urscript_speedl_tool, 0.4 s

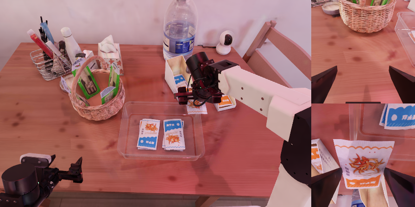R 145 573 438, -1 92 40, -100 1 -5, 68. L -278 604 229, 12 57 82, 99 -6 -11, 88. Camera 696, 0 80 59, 100 0 0

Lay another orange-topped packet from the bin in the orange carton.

speedl(in_tool([-0.057, -0.127, 0.005, -0.07, -0.01, -0.12]), a=5) # right
rq_move(110) # right
speedl(in_tool([0.000, 0.000, 0.000, 0.00, 0.00, 0.00]), a=5) # left
rq_move(0) # left
